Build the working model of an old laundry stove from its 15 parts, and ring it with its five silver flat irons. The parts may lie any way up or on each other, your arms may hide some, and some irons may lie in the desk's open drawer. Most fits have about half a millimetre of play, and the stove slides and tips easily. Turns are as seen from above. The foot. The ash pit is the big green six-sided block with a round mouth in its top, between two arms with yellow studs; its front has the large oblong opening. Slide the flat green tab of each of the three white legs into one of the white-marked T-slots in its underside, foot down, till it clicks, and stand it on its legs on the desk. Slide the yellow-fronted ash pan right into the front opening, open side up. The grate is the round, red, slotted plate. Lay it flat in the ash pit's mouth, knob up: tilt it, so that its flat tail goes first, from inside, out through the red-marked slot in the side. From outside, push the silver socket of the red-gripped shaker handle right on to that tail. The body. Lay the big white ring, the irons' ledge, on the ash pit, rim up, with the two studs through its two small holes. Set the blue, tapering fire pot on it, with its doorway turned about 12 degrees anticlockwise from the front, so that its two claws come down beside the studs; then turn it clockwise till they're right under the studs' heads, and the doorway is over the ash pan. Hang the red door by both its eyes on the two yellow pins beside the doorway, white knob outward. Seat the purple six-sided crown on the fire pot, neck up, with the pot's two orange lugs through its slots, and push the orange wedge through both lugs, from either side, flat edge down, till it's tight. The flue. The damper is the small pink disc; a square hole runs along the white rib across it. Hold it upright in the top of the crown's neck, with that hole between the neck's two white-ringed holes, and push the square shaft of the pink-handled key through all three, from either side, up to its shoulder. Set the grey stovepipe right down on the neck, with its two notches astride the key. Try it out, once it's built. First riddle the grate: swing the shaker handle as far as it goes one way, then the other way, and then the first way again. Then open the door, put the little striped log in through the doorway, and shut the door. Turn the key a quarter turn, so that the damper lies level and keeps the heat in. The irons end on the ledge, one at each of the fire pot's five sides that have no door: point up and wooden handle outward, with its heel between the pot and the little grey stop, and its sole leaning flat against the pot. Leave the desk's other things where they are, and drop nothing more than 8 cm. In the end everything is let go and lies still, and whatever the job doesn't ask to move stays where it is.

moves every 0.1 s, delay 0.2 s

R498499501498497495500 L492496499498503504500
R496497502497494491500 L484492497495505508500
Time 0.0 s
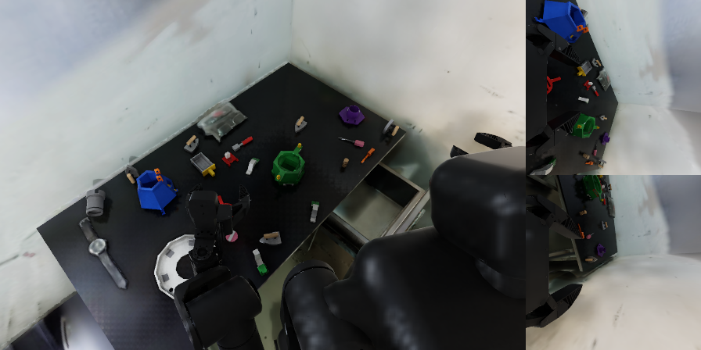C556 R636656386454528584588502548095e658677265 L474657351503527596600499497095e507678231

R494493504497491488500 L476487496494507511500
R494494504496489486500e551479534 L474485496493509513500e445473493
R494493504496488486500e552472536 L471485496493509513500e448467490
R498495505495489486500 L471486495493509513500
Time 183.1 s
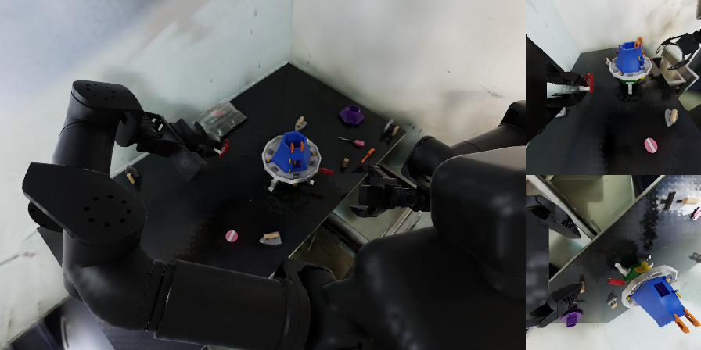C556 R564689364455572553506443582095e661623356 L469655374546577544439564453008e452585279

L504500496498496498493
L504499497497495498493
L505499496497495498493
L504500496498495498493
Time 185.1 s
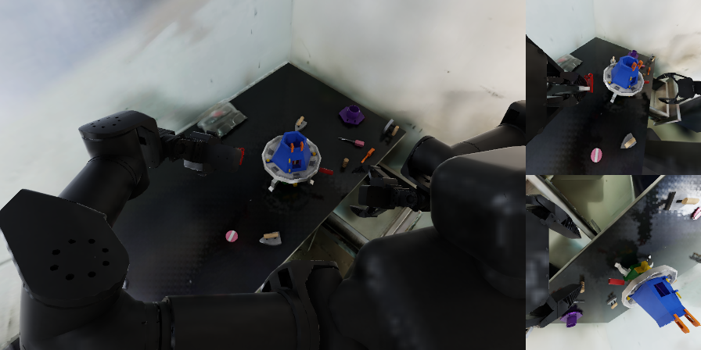C556 R564689364455572553506443582095e661623356 L481654365544579543479556420008e454576263

L516501486491485494493e511485487
L519499489491486493493
L519500492491485493493
L521501494491485494493
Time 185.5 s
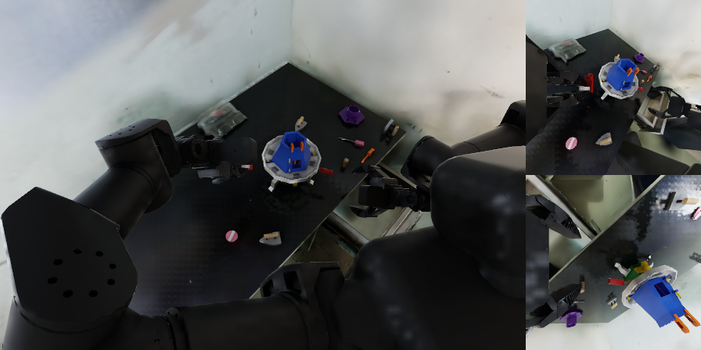C556 R564689364455572553506443582095e661623356 L488654359543580541504544410008e459569258

L522500496492486494493
L522499497492486494493
L522500497491486494493
L522500497492486494493
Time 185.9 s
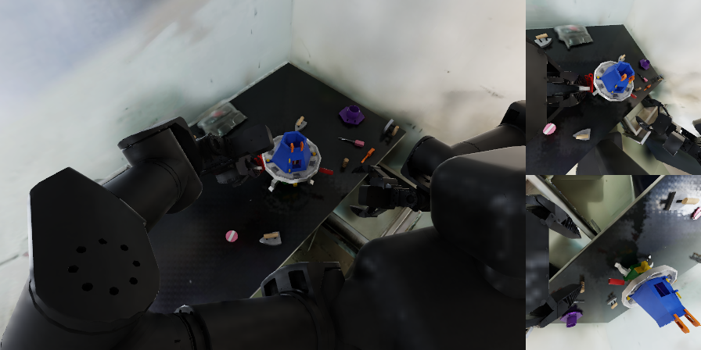C556 R564689364455572553506443582095e661623356 L496655357542581541529530409008e464562258

L522501497492485494493e507493505
L522501497491485494493e506493506
L523500498492486494493
L522500498492486494493
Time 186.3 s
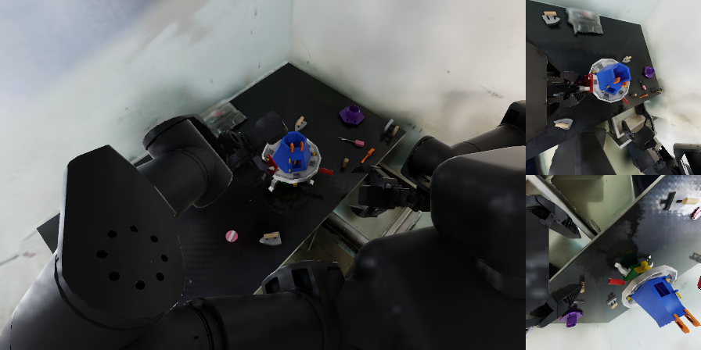C556 R564689364455572553506443582095e661623356 L504655356540583540553515416008e468557260

L522501497492486494493
L521501497492486495493
L520501497492486495493
L512500499496492497493
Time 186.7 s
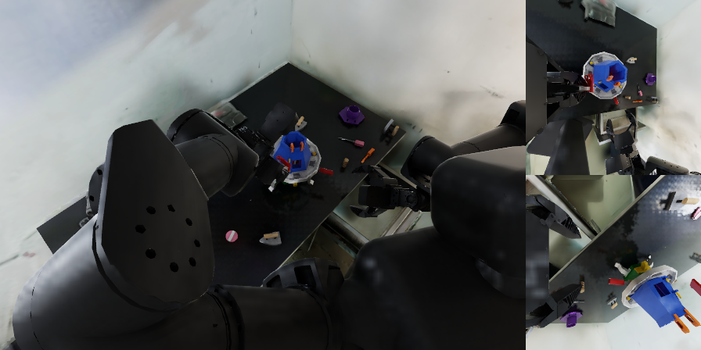C556 R564689364455572553506443582095e661623356 L513654355540583539571499430008e473553263

L511501499496493498493
L512501499495491496493
L512501499496493497493e502499506
L508501500497495498493
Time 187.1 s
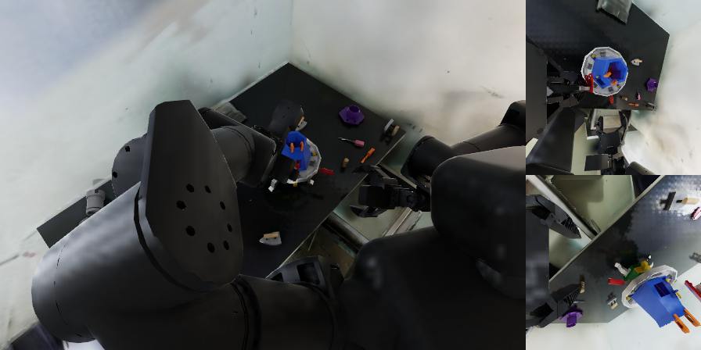C556 R564689364455572553506443582095e661623356 L519654354539584538581489442008e477550266

L506501502498497499493
L503502505499496499493
L503502507499496499493
L504501507499497499493
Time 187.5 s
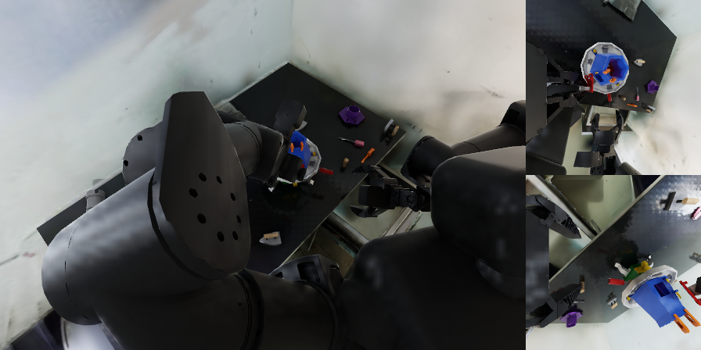C556 R564689364455572553506443582095e661623356 L522655354539585537585484449008e478549268

L504501508499497499493
L503501507
L501500504
L500499502
